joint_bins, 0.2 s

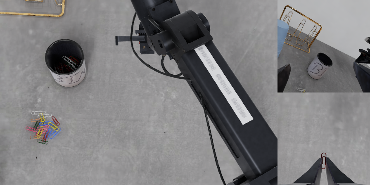R joints 27 126 124 -65 10 23, 470 -86 147, 39 1 -92, 5 -100 1, 6. L joints 0 3 16 -17 14 -34, 220 254 220, 96 -25 -10, -15 -81 56, 88. Camera 154 -3 868, 27 -6 -96, 0 -100 6

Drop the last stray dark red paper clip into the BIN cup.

151 132 129 144 139 133 0 128 128 128 128 128 128 255
